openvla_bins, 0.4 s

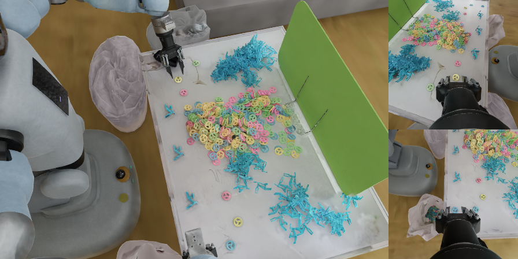R 13 358 888, -2 19 98, 97 -23 6, 45. L -70 -228 1215, 23 77 60, -88 43 -21, 46. Camera 1005, 0 -46 -89

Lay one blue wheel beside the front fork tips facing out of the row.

130 137 131 127 124 130 112 128 128 128 128 128 128 112
